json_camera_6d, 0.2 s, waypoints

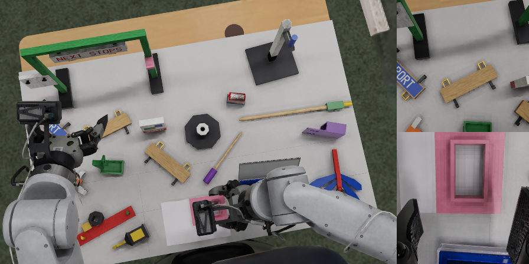R 49 173 1116, -50 23 84, -17 -97 16, 65. L -243 -28 946, 0 -71 71, 100 -3 -3, 121. Camera 1186, 0 -17 -99
{"right": {"position": [0.049, 0.173, 1.116], "rotation": [-0.848, 0.062, -0.526, -0.171, -0.972, 0.161], "gripper": 0.065}, "left": {"position": [-0.243, -0.028, 0.946], "rotation": [-0.040, -0.708, -0.705, 0.999, -0.028, -0.029], "gripper": 0.121}}

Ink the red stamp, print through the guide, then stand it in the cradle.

{"right": {"position": [0.054, 0.170, 1.112], "rotation": [-0.848, 0.062, -0.526, -0.170, -0.972, 0.160], "gripper": 0.066}, "left": {"position": [-0.243, -0.028, 0.946], "rotation": [-0.040, -0.708, -0.705, 0.999, -0.028, -0.029], "gripper": 0.121}}
